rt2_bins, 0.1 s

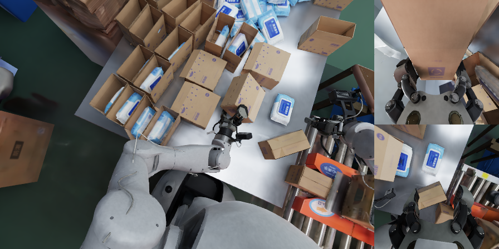R 499 -199 225, 45 13 -88, 35 -94 3, 88. L 454 95 117, 99 3 -10, -10 55 -83, 98. Camera 161 203 858, 18 7 -98, 42 -91 1

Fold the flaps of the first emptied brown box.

0 137 127 132 132 121 117 0 128 128 128 128 128 128 69
